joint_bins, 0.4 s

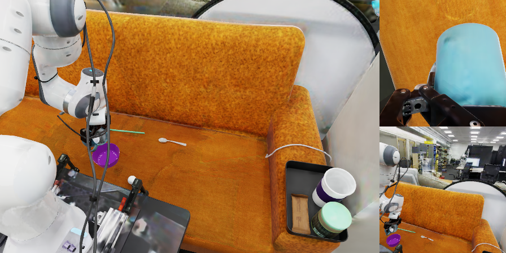R joints 13 60 11 -120 24 170 96, 405 204 137, -20 15 -97, 96 -19 -22, 81. Camera -74 -383 1065, 57 20 -79, 33 -94 0

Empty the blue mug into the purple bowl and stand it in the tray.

66 162 166 139 126 127 84 119
